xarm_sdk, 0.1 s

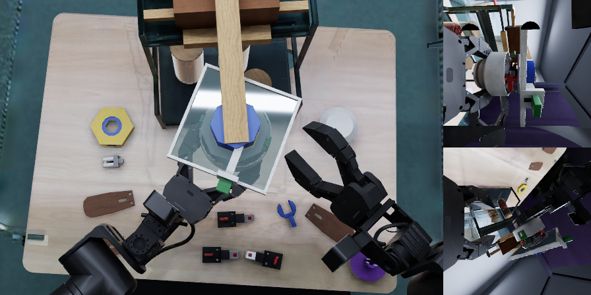R 382 -70 258, 71 69 -16, 44 -25 86, 79. L 381 33 294, 82 -57 2, -57 -82 0, 82. Camera 167 53 1206, 20 1 -98, 6 -100 0
right.set_servo_cartesian([381.8, -69.7, 257.8, 100.5, -28.7, 129.2])
right.set_gripper_position(626)
left.set_servo_cartesian([380.7, 32.8, 293.6, 10.8, -89.0, 134.7])
left.set_gripper_position(646)

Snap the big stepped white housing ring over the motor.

right.set_servo_cartesian([381.8, -69.7, 257.8, 100.4, -28.7, 129.2])
right.set_gripper_position(632)
left.set_servo_cartesian([380.8, 33.0, 299.3, 10.8, -88.9, 134.6])
left.set_gripper_position(530)
